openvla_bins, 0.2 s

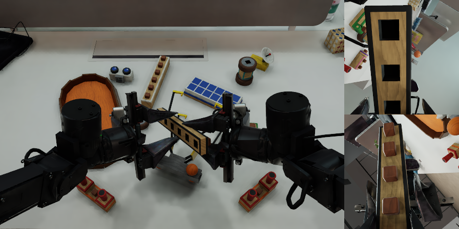R 32 34 579, -88 -11 46, 6 94 33, 31. L 0 24 608, 84 -23 49, -7 -94 -33, 51. Camera 698, -2 -61 -79

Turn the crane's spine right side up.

128 129 129 127 129 128 55 127 128 128 128 128 127 157
